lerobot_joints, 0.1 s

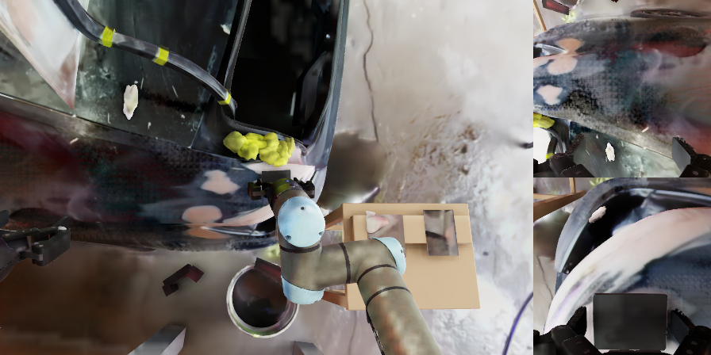R joints 105 -75 117 -158 -90 6, 554 -18 1074, 42 12 -90, -17 98 5, 85. L joints 72 -127 112 -104 -82 -15, 375 358 1380, 50 0 -87, -1 100 -1, 87. Camera 339 38 2003, 23 -3 -97, 12 -99 6
{"right_j1.pos": 104.5, "right_j2.pos": -75.3, "right_j3.pos": 116.8, "right_j4.pos": -157.9, "right_j5.pos": -89.8, "right_j6.pos": 5.9, "right_grip.pos": 97, "left_j1.pos": 72.4, "left_j2.pos": -127.1, "left_j3.pos": 111.7, "left_j4.pos": -104.1, "left_j5.pos": -82.2, "left_j6.pos": -15.4, "left_grip.pos": 99}

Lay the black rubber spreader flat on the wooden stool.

{"right_j1.pos": 104.5, "right_j2.pos": -76.1, "right_j3.pos": 116.8, "right_j4.pos": -157.2, "right_j5.pos": -89.8, "right_j6.pos": 5.9, "right_grip.pos": 92, "left_j1.pos": 72.4, "left_j2.pos": -127.1, "left_j3.pos": 111.7, "left_j4.pos": -104.1, "left_j5.pos": -82.2, "left_j6.pos": -15.4, "left_grip.pos": 99}
